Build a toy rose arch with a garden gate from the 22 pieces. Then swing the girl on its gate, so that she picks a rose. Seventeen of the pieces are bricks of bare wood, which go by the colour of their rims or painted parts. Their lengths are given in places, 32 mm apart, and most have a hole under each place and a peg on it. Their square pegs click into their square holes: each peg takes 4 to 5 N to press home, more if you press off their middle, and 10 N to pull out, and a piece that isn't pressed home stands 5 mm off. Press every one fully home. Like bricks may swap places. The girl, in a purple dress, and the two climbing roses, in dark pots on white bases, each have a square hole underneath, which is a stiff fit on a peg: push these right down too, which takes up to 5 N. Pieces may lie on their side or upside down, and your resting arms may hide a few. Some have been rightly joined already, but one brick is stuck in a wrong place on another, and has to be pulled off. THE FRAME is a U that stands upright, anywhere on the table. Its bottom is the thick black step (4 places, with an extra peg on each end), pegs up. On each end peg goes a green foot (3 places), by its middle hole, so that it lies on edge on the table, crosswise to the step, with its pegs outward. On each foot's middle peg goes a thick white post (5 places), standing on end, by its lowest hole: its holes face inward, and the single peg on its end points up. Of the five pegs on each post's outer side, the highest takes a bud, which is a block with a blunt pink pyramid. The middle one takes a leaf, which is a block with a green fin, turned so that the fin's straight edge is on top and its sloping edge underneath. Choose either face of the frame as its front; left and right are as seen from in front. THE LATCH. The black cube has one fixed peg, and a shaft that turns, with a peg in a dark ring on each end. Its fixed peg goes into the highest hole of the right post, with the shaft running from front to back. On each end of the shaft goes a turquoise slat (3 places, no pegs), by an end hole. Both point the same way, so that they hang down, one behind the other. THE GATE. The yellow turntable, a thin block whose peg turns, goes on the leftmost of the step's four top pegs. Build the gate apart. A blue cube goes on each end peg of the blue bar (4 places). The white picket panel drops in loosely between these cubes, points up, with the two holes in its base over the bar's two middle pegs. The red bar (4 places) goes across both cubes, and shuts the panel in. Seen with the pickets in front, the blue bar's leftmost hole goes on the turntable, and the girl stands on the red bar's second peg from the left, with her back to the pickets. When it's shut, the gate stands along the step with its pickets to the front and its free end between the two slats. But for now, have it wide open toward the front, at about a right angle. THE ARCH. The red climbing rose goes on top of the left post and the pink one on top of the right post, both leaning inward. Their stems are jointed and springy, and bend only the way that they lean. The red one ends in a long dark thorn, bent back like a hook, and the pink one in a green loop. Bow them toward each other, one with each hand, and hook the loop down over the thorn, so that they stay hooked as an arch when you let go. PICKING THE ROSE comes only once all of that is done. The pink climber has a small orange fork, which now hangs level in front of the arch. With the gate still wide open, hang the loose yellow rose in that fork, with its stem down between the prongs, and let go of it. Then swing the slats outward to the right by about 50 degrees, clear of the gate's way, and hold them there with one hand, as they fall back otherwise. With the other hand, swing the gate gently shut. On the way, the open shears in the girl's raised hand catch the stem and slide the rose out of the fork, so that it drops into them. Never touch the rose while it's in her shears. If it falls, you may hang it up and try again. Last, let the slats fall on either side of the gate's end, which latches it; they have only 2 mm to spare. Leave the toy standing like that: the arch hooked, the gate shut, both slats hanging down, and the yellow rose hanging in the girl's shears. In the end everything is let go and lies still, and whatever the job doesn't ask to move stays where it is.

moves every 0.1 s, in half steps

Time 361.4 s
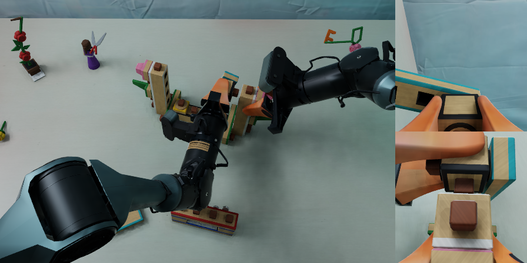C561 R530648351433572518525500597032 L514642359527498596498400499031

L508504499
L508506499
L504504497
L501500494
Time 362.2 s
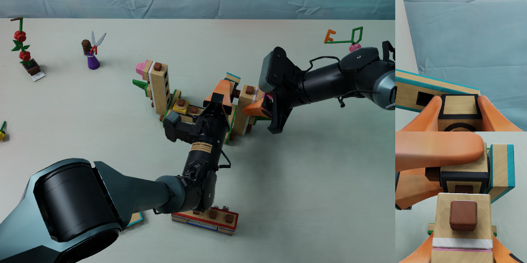C561 R530648351433572518525500597032 L515643359526498597498400499031

L507496503
L505500503
L506500501
L506500497
L506500497
L506500497
L506500497
L506500499
L504500499
hold
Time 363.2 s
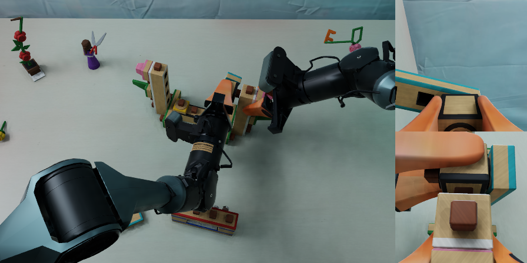C561 R530648351433572518525499597032 L516643359526498596498400499031

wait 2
L506500499
L510500498
L511500496
L511500496
R496498499 L515500493
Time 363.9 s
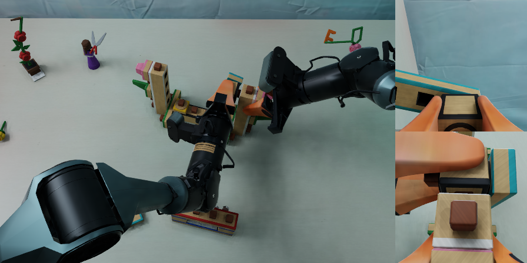C561 R530648352433572518525499597032 L517643359525499597498400499031

R494498499498498502490 L522500490500506500490
R491496498 L528498485500508502490
R489496498 L531498482500512502490
R485494497499498504490 L538498476500514502490
R485494497 L542498474500516502490
R483492497 L547498471501518504490
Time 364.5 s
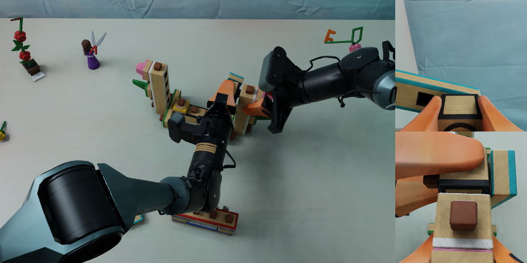C561 R530648352433572518525499597032 L517643359525499597498400499031

R479490496499498506490 L553498468501520504490
R477490496499496506490 L556498463501520504490
R475488495499496506490 L560498460501522504490
R473488495500498508490 L563496457501524504490
